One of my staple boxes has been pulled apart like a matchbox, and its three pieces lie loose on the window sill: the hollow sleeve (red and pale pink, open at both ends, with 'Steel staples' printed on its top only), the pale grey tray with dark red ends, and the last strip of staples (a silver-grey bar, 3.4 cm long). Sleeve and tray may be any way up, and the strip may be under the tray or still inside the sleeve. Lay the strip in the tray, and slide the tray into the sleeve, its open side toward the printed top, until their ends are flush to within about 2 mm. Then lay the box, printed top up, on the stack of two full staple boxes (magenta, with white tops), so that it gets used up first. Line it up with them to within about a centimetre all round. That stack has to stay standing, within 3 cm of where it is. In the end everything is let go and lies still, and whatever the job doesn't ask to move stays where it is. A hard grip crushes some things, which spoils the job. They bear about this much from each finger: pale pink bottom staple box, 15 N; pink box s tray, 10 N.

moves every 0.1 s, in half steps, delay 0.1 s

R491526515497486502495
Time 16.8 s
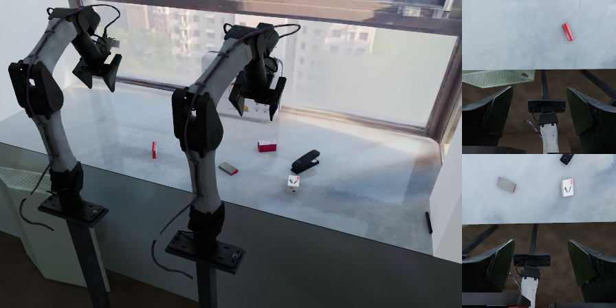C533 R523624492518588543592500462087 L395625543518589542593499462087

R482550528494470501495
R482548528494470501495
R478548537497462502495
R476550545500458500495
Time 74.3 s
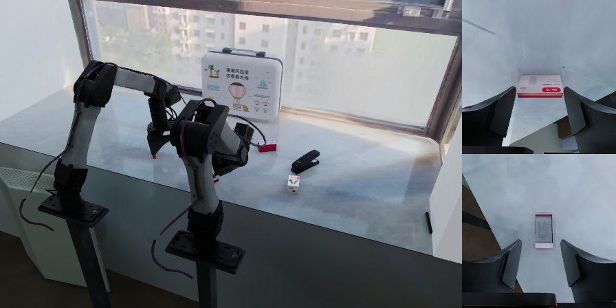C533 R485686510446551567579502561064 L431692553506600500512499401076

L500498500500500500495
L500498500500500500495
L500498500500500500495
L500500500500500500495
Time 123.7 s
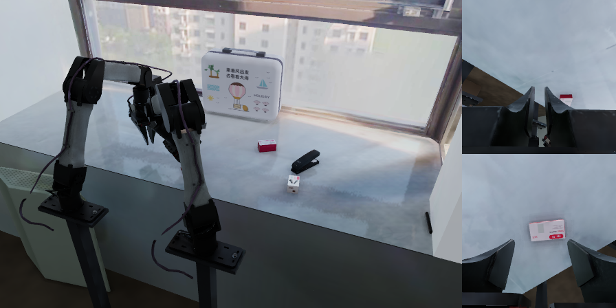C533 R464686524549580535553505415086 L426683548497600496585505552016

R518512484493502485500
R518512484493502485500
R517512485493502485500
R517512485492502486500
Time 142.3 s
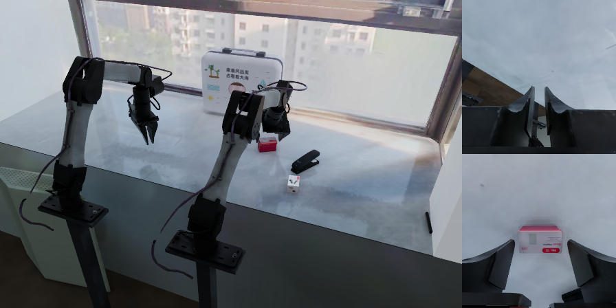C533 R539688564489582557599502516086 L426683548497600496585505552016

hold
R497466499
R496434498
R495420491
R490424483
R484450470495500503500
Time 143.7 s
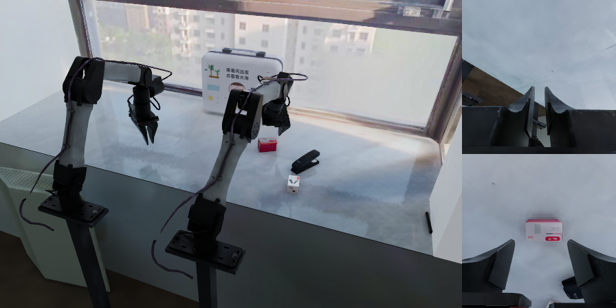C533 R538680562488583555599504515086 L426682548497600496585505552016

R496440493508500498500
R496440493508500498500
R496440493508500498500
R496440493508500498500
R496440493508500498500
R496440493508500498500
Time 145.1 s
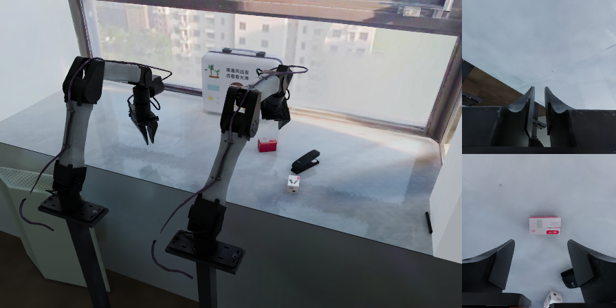C533 R537672560489582557599503516086 L426682548497600496585505552016

hold
R499506503
R498508501
R498508501
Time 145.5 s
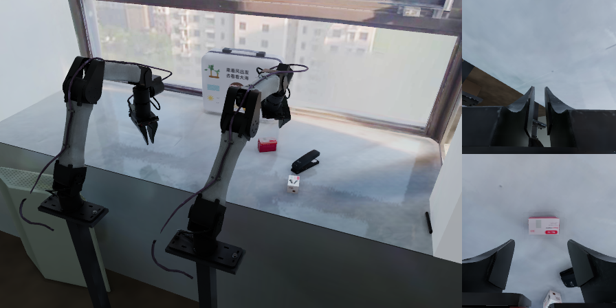C533 R537671561489581557599502515086 L426682548497600496585505552016

R498508501
R498508501
R498508501
R498508501
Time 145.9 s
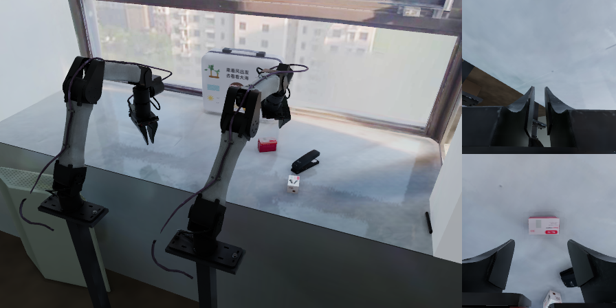C533 R537671561489581557599502515086 L426682548497600496585505552016

R498508501
R498508501
R498508501
R498508501
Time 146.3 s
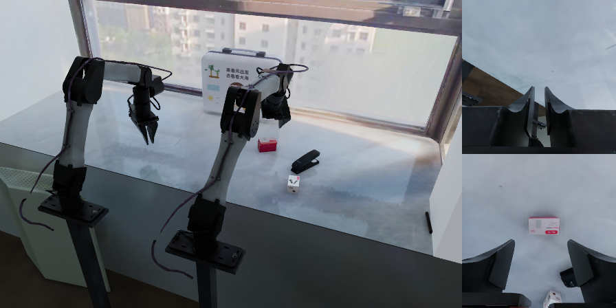C533 R537671561489581557599502515086 L426682548497600496585505552016

R498508501
R498508501
R498508501
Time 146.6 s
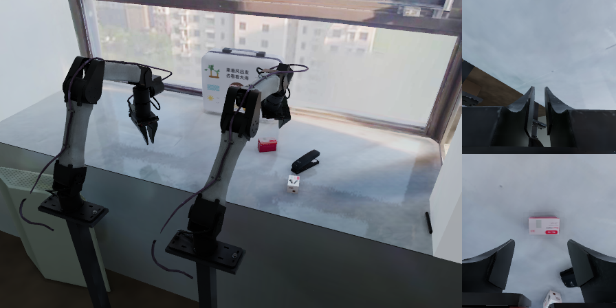C533 R537671561489581557599502515086 L426682548497600496585505552016

done
